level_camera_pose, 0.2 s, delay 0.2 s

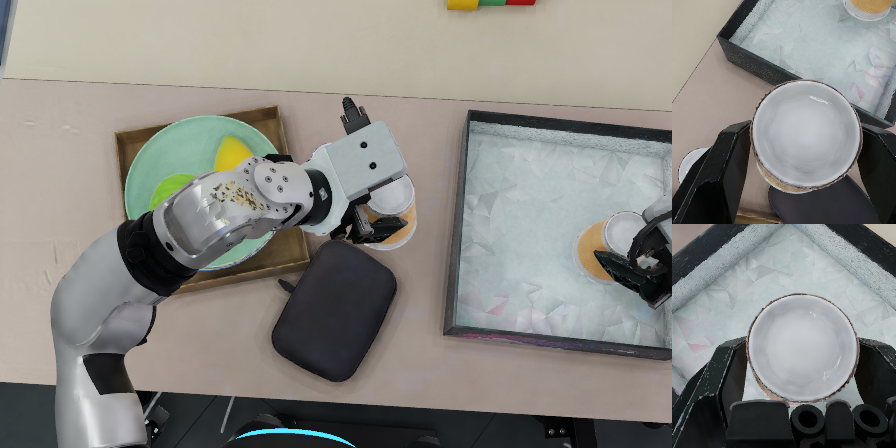R 296 780 229, -45 70 56, 79 1 62, 56. L 49 720 254, 68 69 25, 37 -3 -93, 55. Camera 911, 0 95 30, 100 0 0
R574695307455570556579501562056 L512680313568569525537497407055

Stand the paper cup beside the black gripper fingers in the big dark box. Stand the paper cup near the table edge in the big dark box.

R579699302458569558582501557054 L525681311567569527537500407055
